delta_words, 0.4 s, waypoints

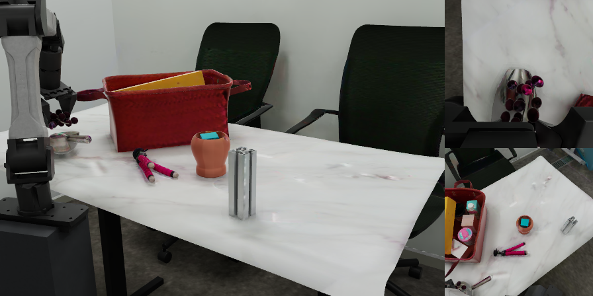R -449 343 1258, -24 93 27, 62 -7 78, 54. Camera 432, 0 32 95, 100 1 0

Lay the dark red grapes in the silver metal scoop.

R left 12 up 14 away 11 tipaway 3 ccw 2 tipleft 1 close 39
